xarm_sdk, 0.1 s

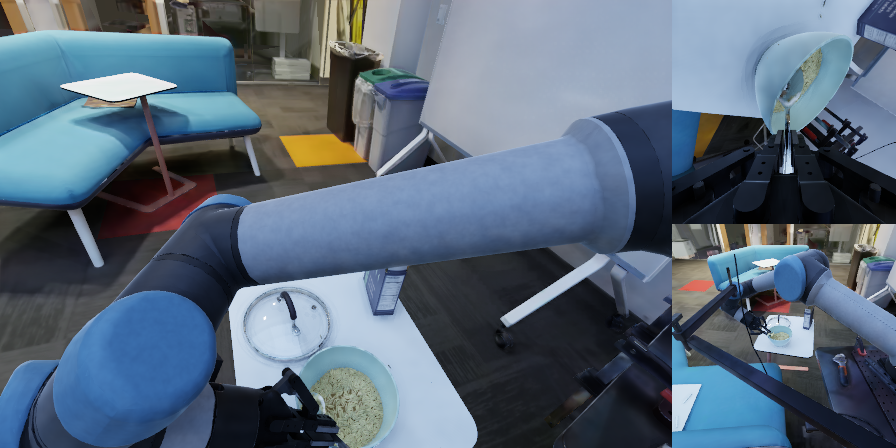R 357 523 107, -25 -80 -55, 45 -60 66, 7. Camera 228 639 543, 65 -49 -59, -53 -84 11
arm.set_servo_cartesian([356.9, 522.5, 107.1, 129.6, 30.4, 5.1])
arm.set_gripper_position(73)

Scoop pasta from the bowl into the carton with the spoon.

arm.set_servo_cartesian([358.4, 508.6, 119.0, 152.5, 24.9, 5.2])
arm.set_gripper_position(5)
